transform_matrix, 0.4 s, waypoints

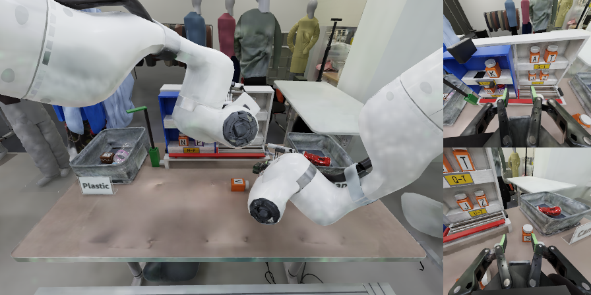R 511 -210 99, 87 -36 -34, -38 -93 0, 62. L 572 -9 259, 92 7 -39, 8 -100 1, 56. Camera -58 15 561, 83 -3 -55, -2 -100 2
right matrix: 0.313 -0.378 0.871 0.511 -0.124 -0.926 -0.357 -0.210 0.942 0.004 -0.337 0.099; gripper: 0.062
left matrix: 0.390 0.080 0.917 0.572 0.037 -0.997 0.071 -0.009 0.920 0.006 -0.391 0.259; gripper: 0.056

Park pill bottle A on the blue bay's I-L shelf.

right matrix: 0.310 -0.404 0.861 0.504 -0.141 -0.915 -0.378 -0.244 0.940 -0.004 -0.340 0.065
left matrix: 0.367 0.052 0.929 0.586 0.018 -0.999 0.049 -0.057 0.930 -0.002 -0.367 0.270; gripper: 0.055
